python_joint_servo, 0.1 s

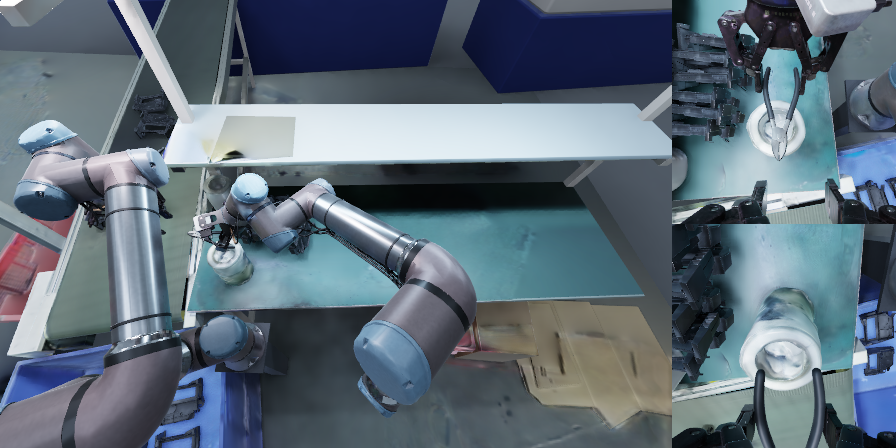R joints 136 -82 99 -131 -71 -35, 275 327 283, 3 51 -86, -100 7 1, 57. L joints 110 -112 99 -72 -102 -69, 261 460 382, -1 -21 -98, -100 0 1, 50. Camera -127 -23 1032, 53 -1 -85, 3 -100 2
right.servo_j([2.377, -1.424, 1.728, -2.290, -1.235, -0.609])
right.gripper.move(0.057)
left.servo_j([1.914, -1.947, 1.721, -1.262, -1.778, -1.205])
left.gripper.move(0.050)

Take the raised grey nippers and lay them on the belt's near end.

right.servo_j([2.425, -1.372, 1.685, -2.311, -1.218, -0.630])
right.gripper.move(0.044)
